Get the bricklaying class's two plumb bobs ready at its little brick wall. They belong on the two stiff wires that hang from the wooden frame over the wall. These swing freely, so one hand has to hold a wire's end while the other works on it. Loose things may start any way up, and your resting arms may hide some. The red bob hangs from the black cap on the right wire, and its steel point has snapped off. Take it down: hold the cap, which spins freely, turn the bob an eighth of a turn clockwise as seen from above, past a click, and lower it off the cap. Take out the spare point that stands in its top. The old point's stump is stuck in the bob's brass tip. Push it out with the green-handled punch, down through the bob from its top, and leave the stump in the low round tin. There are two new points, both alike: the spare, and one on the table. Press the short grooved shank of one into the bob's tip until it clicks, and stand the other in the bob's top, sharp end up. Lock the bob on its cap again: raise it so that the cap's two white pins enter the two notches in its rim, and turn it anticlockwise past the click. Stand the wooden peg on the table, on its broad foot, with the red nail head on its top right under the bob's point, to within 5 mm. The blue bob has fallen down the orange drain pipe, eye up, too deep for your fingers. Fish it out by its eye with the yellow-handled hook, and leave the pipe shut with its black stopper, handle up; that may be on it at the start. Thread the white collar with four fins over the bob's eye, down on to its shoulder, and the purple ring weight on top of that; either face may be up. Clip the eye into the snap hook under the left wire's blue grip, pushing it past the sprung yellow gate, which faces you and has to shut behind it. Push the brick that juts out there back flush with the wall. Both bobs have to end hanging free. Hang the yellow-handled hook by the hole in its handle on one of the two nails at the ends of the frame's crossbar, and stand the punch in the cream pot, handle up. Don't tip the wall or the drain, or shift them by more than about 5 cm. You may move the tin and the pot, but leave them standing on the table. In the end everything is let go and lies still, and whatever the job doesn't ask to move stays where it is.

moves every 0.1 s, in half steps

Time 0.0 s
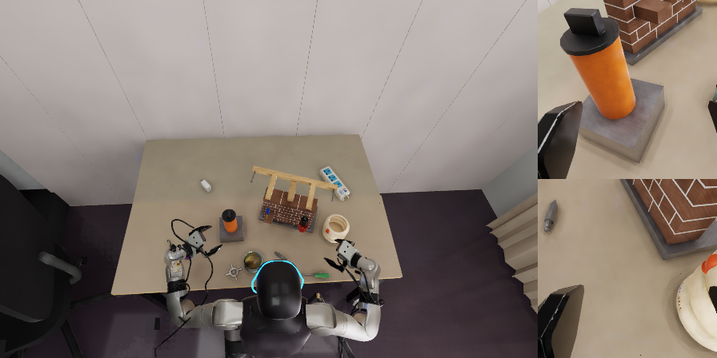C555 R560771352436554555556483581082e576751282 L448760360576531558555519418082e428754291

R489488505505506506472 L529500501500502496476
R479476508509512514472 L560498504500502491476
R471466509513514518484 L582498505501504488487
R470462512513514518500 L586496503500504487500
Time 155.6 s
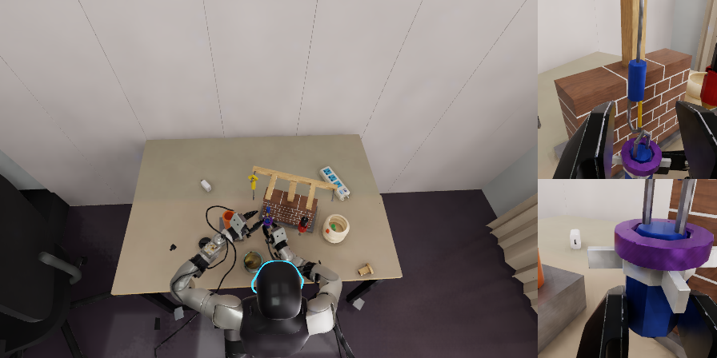C555 R496774382448502585585498552030e553757318 L490742374580500560560501420040e428740309

hold
hold
hold
L516504515
L534504530
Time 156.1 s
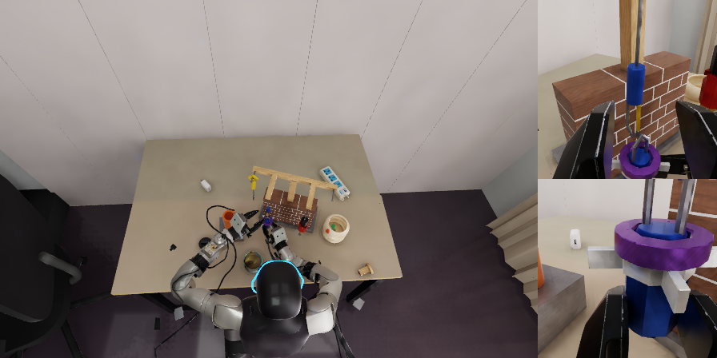C555 R496774382448502585585498552030e553757318 L492741375580498559559500420040e429741311

L541512540
L537520540497496504500
L526518530
L518514520
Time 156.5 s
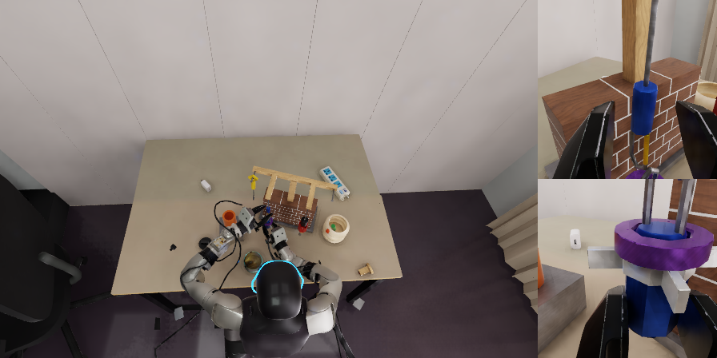C555 R496774382448502585585498552030e553757318 L498742380580498560560500420040e434744317

L515510513
L512506507499500503460
L506504504499500503460
L505504502499502503475
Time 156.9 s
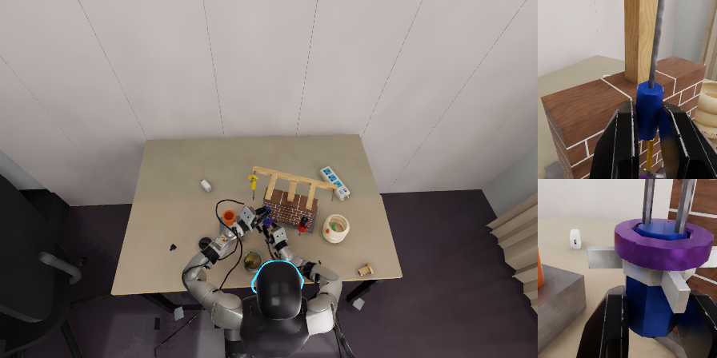C555 R496774382448502585585498552030e553757318 L499743381580498561561500420015e436744318

L504504500499502503486
L504504500499500503486
L504504500499500503486
R498498492496494497490 L504504498
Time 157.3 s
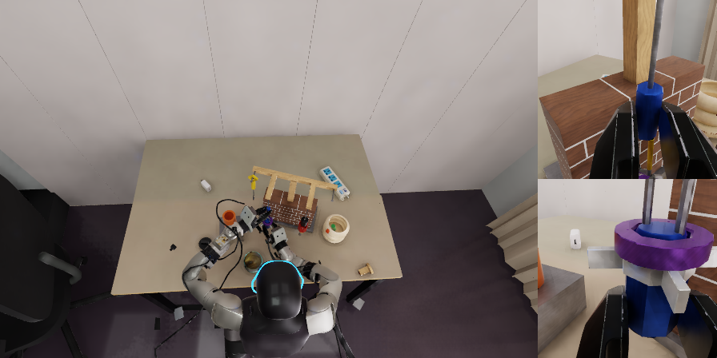C555 R496774382447502585585498553030e553757318 L500743381580499560560500420015e436744318

R495496485492488497490 L500504496
R492496484493490499490 L500504496
R488492484493490499490 L499504494
R489490486495490498490 L497504495
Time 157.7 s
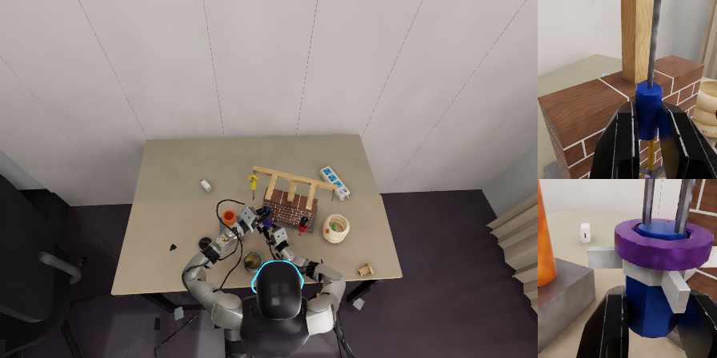C555 R496773380443506582582499557030e556755318 L500743381580499560560500420014e436744318

R491490486495490498490 L497504495
R491488491496494500490 L497504495
R495484494 L496504497
R496482495 L496504497
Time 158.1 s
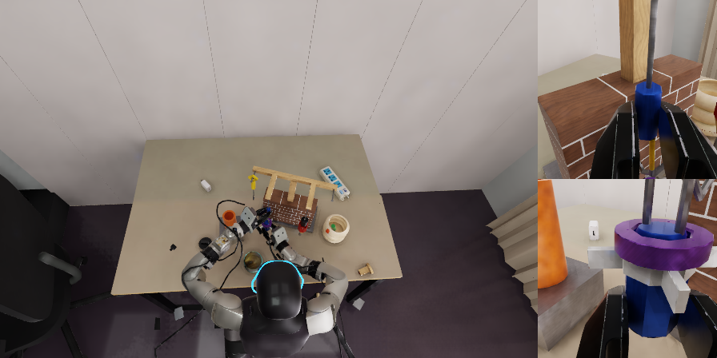C555 R495772378440509580580500560030e557753318 L500743380580499560560501420014e435744318

R497486499 L497504499
R498490501 L497504499
R499494503 L497504499
R499494503
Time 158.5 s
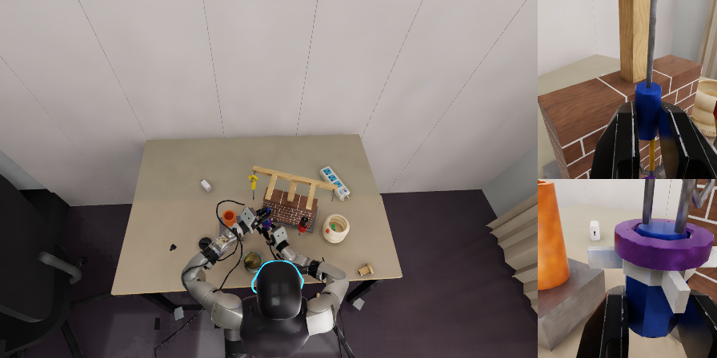C555 R495771378440509580580500560030e558752318 L500743380580499560560500420014e435744318

R499494503
R499494503
R499494503
R498494501
hold
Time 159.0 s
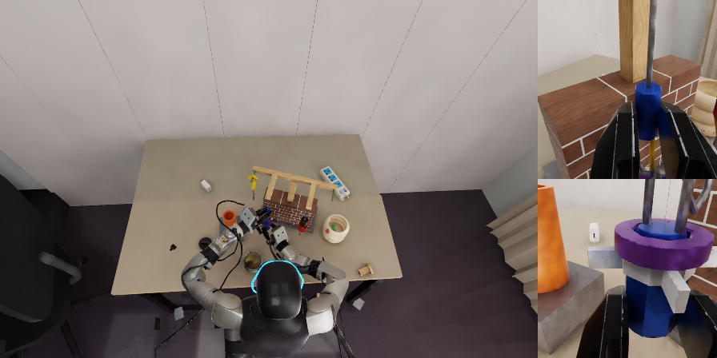C555 R495770378441509580580500560030e558752318 L500743380580499560560500420014e435744317

hold
hold
R503500501500502500490
R504500503500506500490
R505500506500506500490
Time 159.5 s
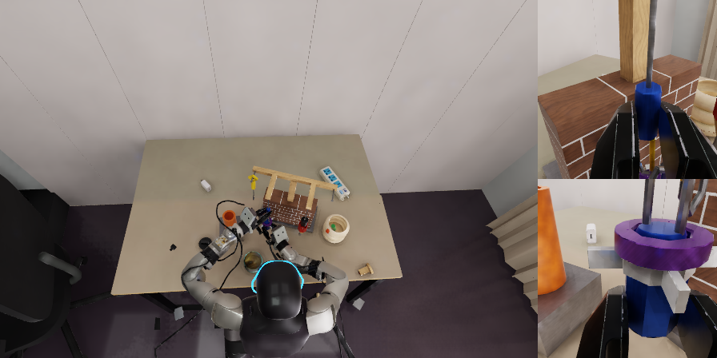C555 R495770379442509581581500558030e558752319 L500743380580499560560500420014e435744317

R505500511
R506500513
R507502514
R508502516
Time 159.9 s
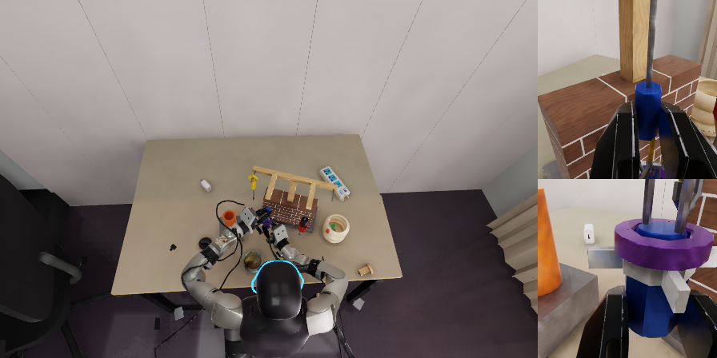C555 R495770380442509581581499558030e557752319 L500743380580499560560500420014e435744317

R510500517
R509502514
R509504509
R508510507
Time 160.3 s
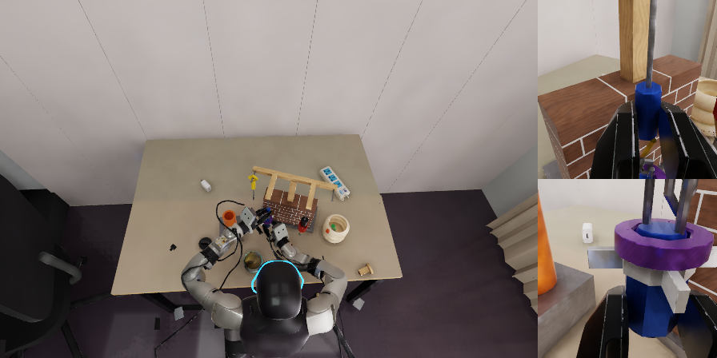C555 R496771382442509581581499559030e556752319 L500743380580499560560500420014e435744317

R508516507
R509520505
R508522503
R504514500 L497500499
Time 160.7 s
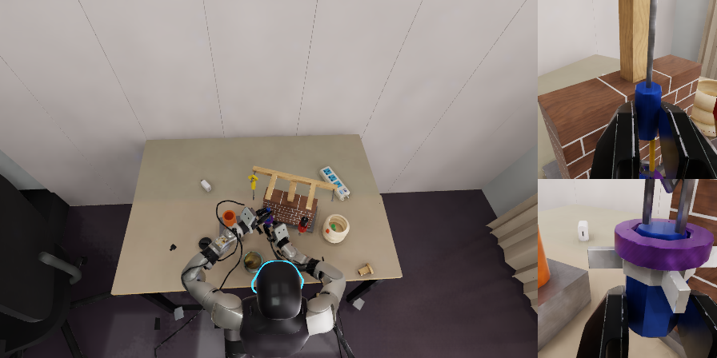C555 R496773383443508582582500557030e555754319 L500743380580499560560500420014e435744317

R496510495 L496500500
R497510495 L496500500500500500527
R498510496 L497500499500500500527
R501510497 L500492500504500498520
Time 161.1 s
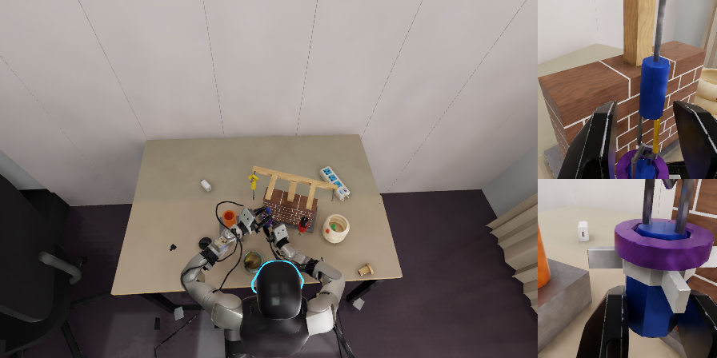C555 R496773382443508582582500557030e555754319 L498746380579504561561499421038e435744317

R500508496 L504476500509502496500
R500508496 L506474499509502496500
R500506496 L506478499506502495500
R501506497 L504484498
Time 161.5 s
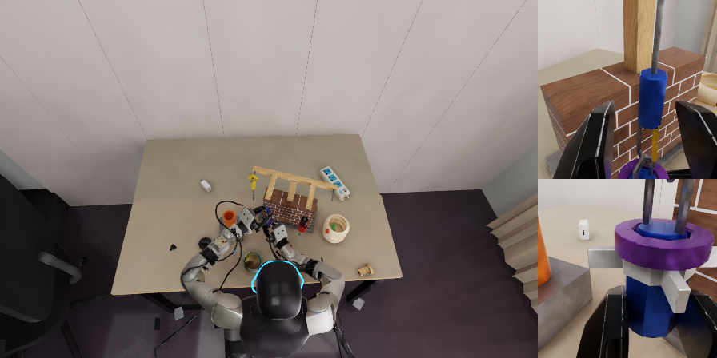C555 R496774382443508582582500557030e555754319 L498745380579501561561500421040e434744317

R501504497 L489488487
L477490480
L471490476
L483494484
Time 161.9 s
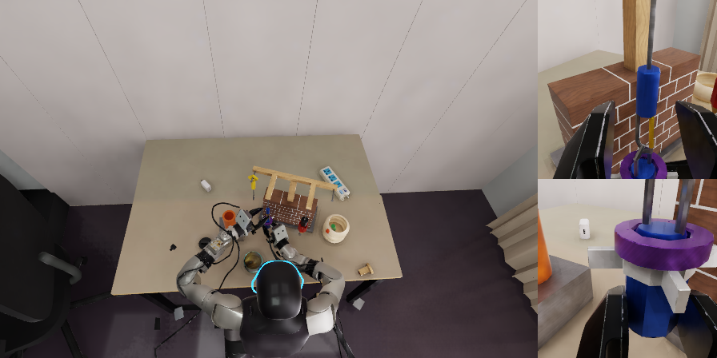C555 R496774382443508582582500557030e555754319 L495744378580501561561501420040e432743314

L487494486
L486496489
L481496489
L484496490
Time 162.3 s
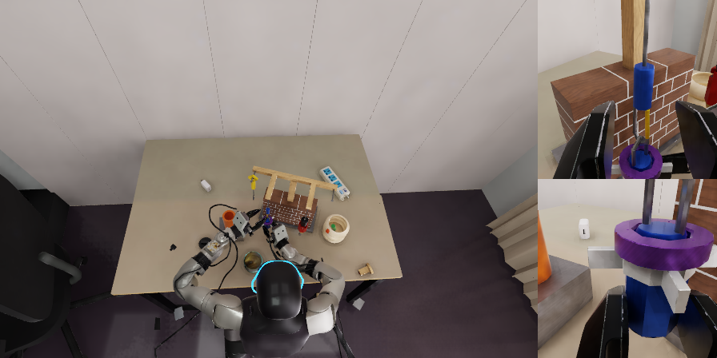C555 R496774382443508582582500557030e555754319 L493743375580500560560501420040e430741311

L484498490
L486498489
L486498489
L490498494
